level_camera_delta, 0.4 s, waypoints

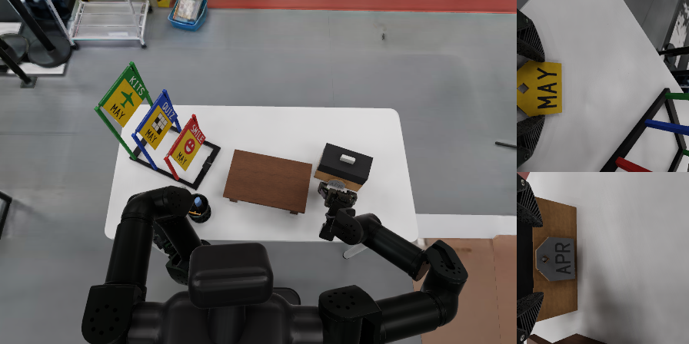R 320 1233 437, 21 76 61, -94 -1 33, 76. L -335 1310 318, -40 69 61, 84 0 55, 63. Camera 1315, 2 93 37, 100 -2 0

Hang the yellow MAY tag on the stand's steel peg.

R500500500500500500501 L509410482499491490489
